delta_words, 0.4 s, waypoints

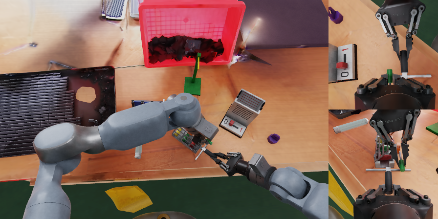R 207 888 216, -55 70 45, 63 -1 78, 17. L 188 867 271, 41 91 -4, -61 25 -75, 12. Camera 901, 1 90 43, 100 -1 0

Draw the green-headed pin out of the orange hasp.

R left 1 near 1 tipaway 0 close 17 L right 1 near 2 tipaway 0 close 12
